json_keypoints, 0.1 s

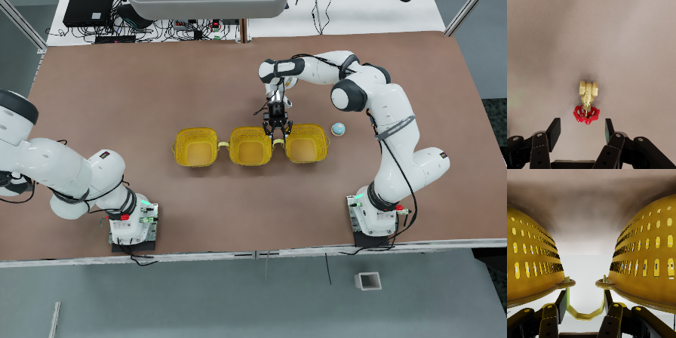R 268 -128 101, -98 -2 -22, 2 -100 0, 50. L 155 777 102, 21 -35 -91, 86 51 0, 60. Camera -303 -4 1197, 37 -1 -93, -3 -100 -1
{"right": {"points": [384.6, -126.3, 127.1, 267.0, -93.2, 100.7, 268.1, -163.0, 100.8]}, "left": {"points": [130.1, 818.3, 211.5, 189.7, 797.2, 101.9, 120.8, 755.9, 101.8]}}

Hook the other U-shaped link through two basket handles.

{"right": {"points": [387.3, -123.7, 126.2, 270.0, -111.2, 99.7, 270.6, -140.9, 99.7]}, "left": {"points": [129.8, 818.1, 211.2, 189.3, 796.9, 101.6, 120.8, 755.8, 101.5]}}
